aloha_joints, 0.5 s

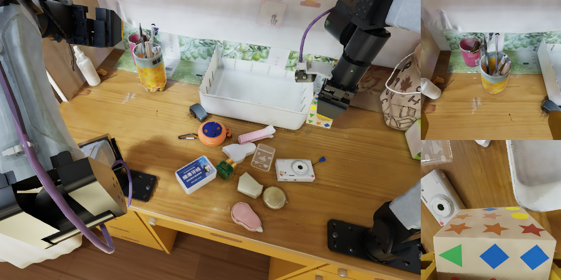R joints 28 98 86 -81 -7 -48, 250 -154 142, -12 8 -99, 96 -24 -14, 55. L joints 41 40 65 -65 32 24, 190 360 302, 84 2 -55, 3 -100 0, 93. Camera -198 20 560, 56 13 -82, 25 -97 1
[0.709, 0.691, 1.129, -1.138, 0.554, 0.416, 1.00, 0.493, 1.718, 1.495, -1.417, -0.129, -0.841, 0.60]

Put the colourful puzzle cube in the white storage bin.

[0.709, 0.691, 1.129, -1.138, 0.554, 0.416, 1.00, 0.395, 1.731, 1.588, -1.322, -0.378, -0.972, 0.17]
